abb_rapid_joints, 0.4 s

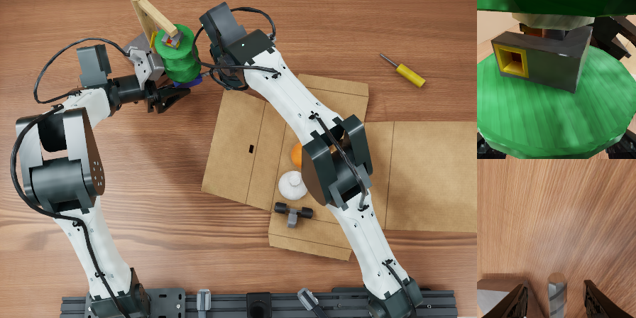R joints 33 147 135 -51 6 99, 522 63 74, 46 18 -87, -81 -31 -50, 41. L joints 8 128 77 -2 73 50, 478 166 94, 33 -91 -25, -94 -35 2, 57. Camera 20 2 890, 32 4 -95, -1 -100 -5
T_ROB_R: MoveAbsJ [33.3,146.7,135.4,-50.5,6.4,99.5], vmax, fine, tool0;
T_ROB_R: g_MoveTo 40.8;
T_ROB_L: MoveAbsJ [8.4,128.1,77.4,-2.3,73.4,49.9], vmax, fine, tool0;
T_ROB_L: g_MoveTo 56.9;

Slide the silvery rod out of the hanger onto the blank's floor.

T_ROB_R: MoveAbsJ [32.9,146.7,135.2,-50.3,6.2,99.1], vmax, fine, tool0;
T_ROB_R: g_MoveTo 39.7;
T_ROB_L: MoveAbsJ [8.4,127.6,77.3,-1.2,73.5,49.4], vmax, fine, tool0;
T_ROB_L: g_MoveTo 45.6;
